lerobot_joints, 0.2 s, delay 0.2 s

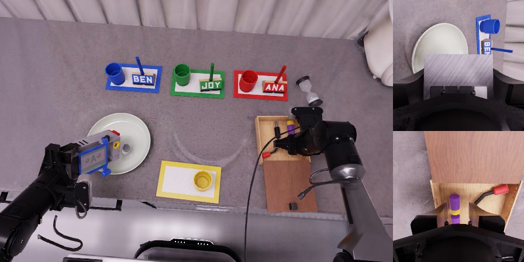R joints 0 102 -79 -1 61 -3, 383 -310 65, 19 -5 -98, -4 100 -6, 34. L joints -10 56 -47 9 41 84, 281 272 175, 73 -4 -68, 67 -13 73, 70. Camera 152 -26 762, 35 1 -94, 5 -100 1
{"right_j1.pos": -0.2, "right_j2.pos": 101.9, "right_j3.pos": -79.0, "right_j4.pos": -1.4, "right_j5.pos": 61.1, "right_j6.pos": -3.2, "right_grip.pos": 39, "left_j1.pos": -9.6, "left_j2.pos": 56.3, "left_j3.pos": -46.8, "left_j4.pos": 8.5, "left_j5.pos": 40.7, "left_j6.pos": 84.3, "left_grip.pos": 82}

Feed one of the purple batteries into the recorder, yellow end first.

{"right_j1.pos": 1.1, "right_j2.pos": 103.3, "right_j3.pos": -78.6, "right_j4.pos": -5.9, "right_j5.pos": 59.7, "right_j6.pos": -1.2, "right_grip.pos": 39, "left_j1.pos": -8.4, "left_j2.pos": 71.4, "left_j3.pos": -66.8, "left_j4.pos": 6.3, "left_j5.pos": 57.5, "left_j6.pos": 97.5, "left_grip.pos": 34}
